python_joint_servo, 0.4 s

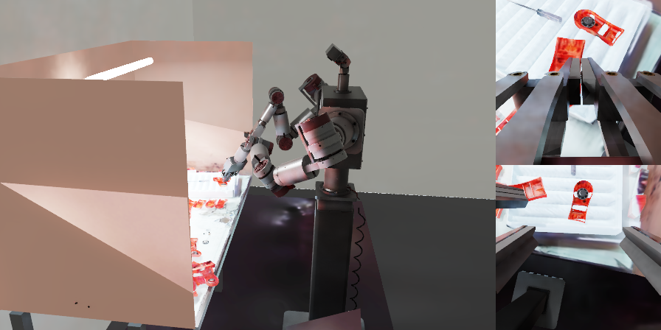R joints 137 -87 -84 -122 2 138 2, 399 -273 151, 50 8 -86, 18 -98 1, 82. L joints 28 113 -24 -49 -26 53 -33, 457 -151 79, 41 -56 -72, -80 -60 1, 1. Camera 79 1766 863, 13 -93 -34, -99 -14 0
right.servo_j([2.385, -1.524, -1.467, -2.131, 0.038, 2.403, 0.036])
right.gripper.move(0.082)
left.servo_j([0.494, 1.964, -0.425, -0.851, -0.454, 0.923, -0.578])
left.gripper.move(0.001)

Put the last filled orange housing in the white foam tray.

right.gripper.move(0.083)
left.servo_j([0.455, 1.993, -0.352, -0.788, -0.489, 0.882, -0.632])
left.gripper.move(0.000)
